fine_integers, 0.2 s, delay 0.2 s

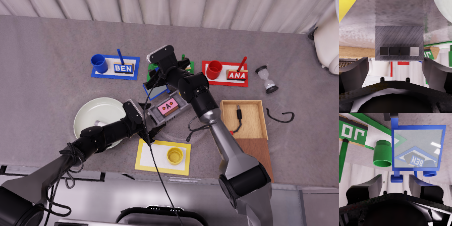R 550 29 126, 61 47 -64, -62 79 0, 51. L 402 34 59, 53 -69 -48, 79 61 0, 85. Camera 152 -26 762, 35 1 -94, 5 -100 1
55023,2917,12587,-7454,21634,3472,5086,40199,3385,5929,9325,19093,-5554,8492

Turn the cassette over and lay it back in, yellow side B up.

55058,2950,12481,-7453,21711,3469,5246,39906,6498,8395,6433,19686,-4497,8580
